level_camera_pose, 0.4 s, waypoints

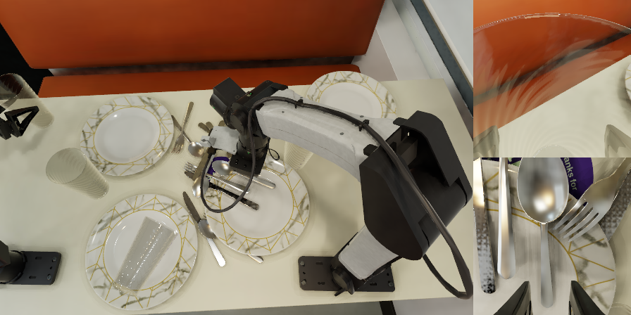R 15 612 276, -7 100 2, 31 0 95, 28. L -561 586 442, 47 33 82, 86 4 -51, 74. Camera 688, -2 90 44, 100 2 0
R504653319493600502531500595028 L360647361547533582586504449074

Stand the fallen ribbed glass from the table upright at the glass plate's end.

L361651359549534580586499448055
